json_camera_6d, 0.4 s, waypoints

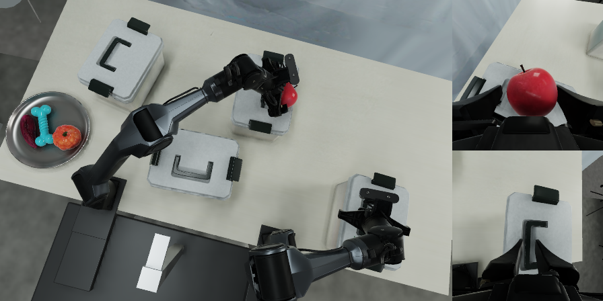R 385 174 818, 26 -6 96, 95 22 -24, 22. L 162 -168 879, 52 6 85, 15 98 -16, 99. Camera 981, 7 -23 -97
{"right": {"position": [0.385, 0.174, 0.818], "rotation": [0.192, -0.974, -0.117, 0.946, 0.216, -0.243], "gripper": 0.022}, "left": {"position": [0.162, -0.168, 0.879], "rotation": [0.838, -0.211, -0.503, 0.150, 0.976, -0.159], "gripper": 0.099}}

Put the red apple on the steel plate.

{"right": {"position": [0.385, 0.174, 0.818], "rotation": [0.192, -0.974, -0.117, 0.946, 0.215, -0.243], "gripper": 0.022}, "left": {"position": [0.166, -0.165, 0.882], "rotation": [0.835, -0.219, -0.505, 0.148, 0.973, -0.178], "gripper": 0.067}}
